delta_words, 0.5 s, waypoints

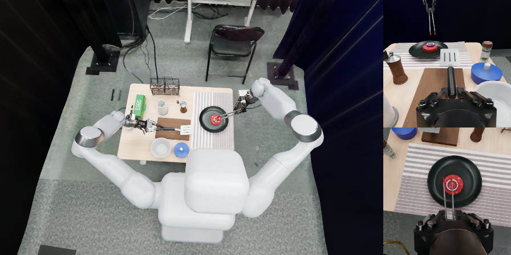R 286 1178 548, -28 96 -4, -10 1 99, 20. L -185 1262 468, 87 49 -3, -3 0 -100, 19. Camera 1351, 1 94 35, 100 -1 0

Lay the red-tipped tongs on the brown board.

R right 0 close 4 L left 20 down 42 near 7 tipright 3 close 19
